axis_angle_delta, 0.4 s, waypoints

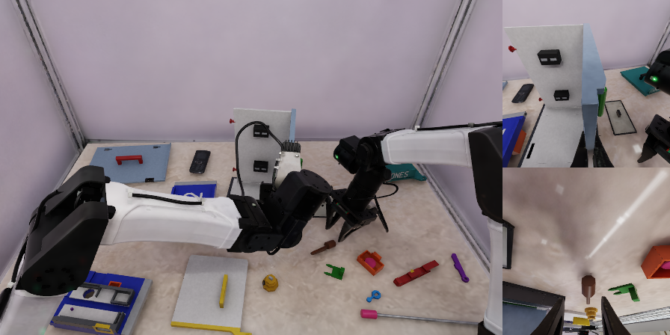R 314 -198 46, -15 33 -93, -87 -49 -3, 37. L 333 -72 197, 95 -15 -26, -15 -99 1, 6. Camera -174 19 664, 76 -2 -65, -2 -100 0

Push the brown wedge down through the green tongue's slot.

right position: -0.8 -0.2 -0.2; rotation: -0.32 0.95 0.05 2.1; gripper: 3.9
left position: 0.0 0.0 0.0; rotation: 0.95 -0.18 -0.26 0.1; gripper: 0.0
